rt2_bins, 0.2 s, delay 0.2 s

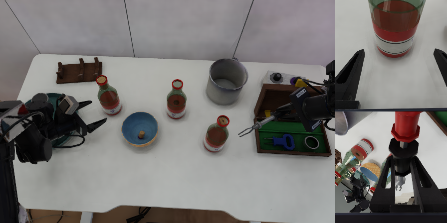R 392 -315 174, 30 41 -86, -72 -50 -49, 21. L 441 254 53, 65 -67 -35, -72 -70 2, 89. Camera 52 -4 790, 48 2 -88, 4 -100 0

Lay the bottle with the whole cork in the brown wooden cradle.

0 135 96 103 126 148 92 255 128 128 128 128 127 128 19
